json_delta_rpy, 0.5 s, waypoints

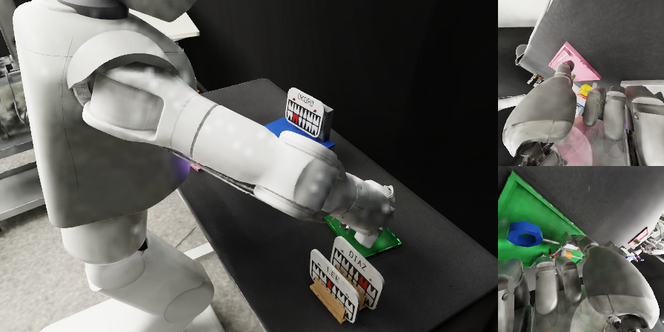R 468 -311 29, -15 25 -96, -98 4 17, 15, tips -47 -81 194, -45 -105 194, -30 -74 98, -9 -79 96, 11 -86 85. L 259 359 46, 4 -42 -91, 99 16 -3, 62, tips -59 58 199, -57 133 200, -25 80 101, -5 81 94, 14 86 83. Camera -126 -782 819, 40 66 -63, 86 -52 0

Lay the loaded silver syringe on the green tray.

{"right": {"position": {"x": 0.3, "y": 0.7, "z": -9.4}, "rotation": {"roll": 0.1, "pitch": -0.1, "yaw": -0.2}, "grip": 0.00, "thumb": {"thumb_x": -0.3, "thumb_y": 0.6, "thumb_z": 0.4}, "index": {"index_x": 0.1, "index_y": 0.2, "index_z": -0.1}, "ring": {"ring_x": -0.1, "ring_y": -0.1, "ring_z": -0.1}}, "left": {"position": {"x": -0.1, "y": -0.1, "z": 0.1}, "rotation": {"roll": 0.0, "pitch": 0.0, "yaw": -0.1}, "grip": 0.69, "thumb": {"thumb_x": 0.2, "thumb_y": 0.6, "thumb_z": 0.0}, "index": {"index_x": 0.3, "index_y": -0.7, "index_z": 0.0}}}
